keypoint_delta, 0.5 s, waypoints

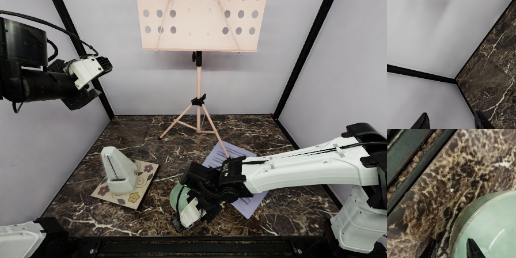R 0 529 193, -36 93 5, -61 -28 74, 32. L -303 174 404, 0 40 91, 52 78 -34, 44. Camera 580, -1 65 76, 100 1 0

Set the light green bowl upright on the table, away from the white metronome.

R500500500480491523519509476 L500500500502504498498496502
